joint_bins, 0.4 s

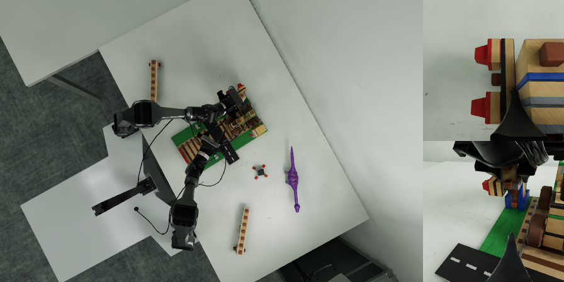R joints 53 121 -56 30 -46 -9, 374 68 89, 83 49 -28, 48 -87 -10, 47. L joints -24 116 -86 38 33 -55, 506 147 99, 64 7 -76, 7 -100 -3, 39. Camera 294 -5 1331, 2 4 -100, 88 -47 0

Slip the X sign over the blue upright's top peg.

116 102 121 106 178 145 123 120 103 143 125 141 128 98
